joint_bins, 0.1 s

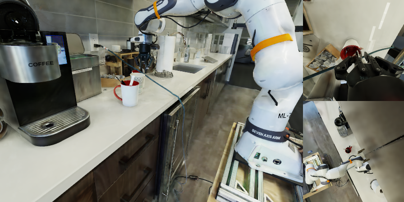R joints -22 33 9 -80 2 107 -113, 666 -152 113, -9 15 -99, -99 -13 7, 30. Camera 85 642 342, 49 -77 -40, -83 -56 6

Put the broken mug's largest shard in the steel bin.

128 128 128 128 128 128 128 87
